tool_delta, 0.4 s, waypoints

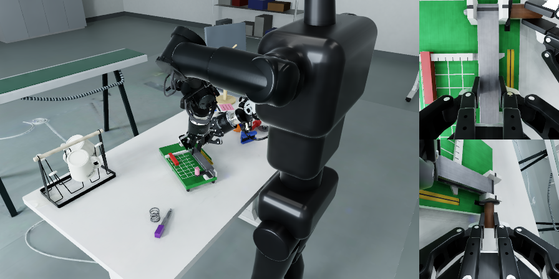R -45 655 1103, -78 60 20, -35 -67 65, 16. L -55 648 997, -13 96 26, 89 0 45, 27. Camera 704, 0 52 86, 100 0 0

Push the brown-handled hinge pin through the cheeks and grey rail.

R501499499494500499515 L500500500500500500499
